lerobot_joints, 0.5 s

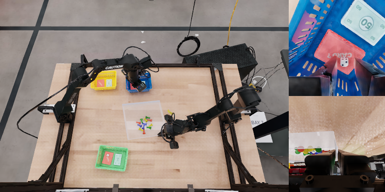R joints 16 102 31 31 5 8, -96 -73 32, -12 77 -63, -99 -13 2, 2. L joints 30 133 104 -62 0 -9, 217 76 29, 0 0 -100, -78 -63 0, 18. Camera -315 5 1036, 41 1 -91, 1 -100 -1
{"right_j1.pos": 16.5, "right_j2.pos": 101.9, "right_j3.pos": 31.4, "right_j4.pos": 31.0, "right_j5.pos": 5.3, "right_j6.pos": 7.8, "right_grip.pos": 3, "left_j1.pos": 29.9, "left_j2.pos": 132.6, "left_j3.pos": 104.1, "left_j4.pos": -61.7, "left_j5.pos": -0.4, "left_j6.pos": -9.3, "left_grip.pos": 22}

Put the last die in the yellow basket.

{"right_j1.pos": 16.5, "right_j2.pos": 101.9, "right_j3.pos": 31.4, "right_j4.pos": 31.0, "right_j5.pos": 5.3, "right_j6.pos": 7.8, "right_grip.pos": 0, "left_j1.pos": 29.9, "left_j2.pos": 131.9, "left_j3.pos": 105.7, "left_j4.pos": -64.0, "left_j5.pos": -0.4, "left_j6.pos": -9.3, "left_grip.pos": 19}
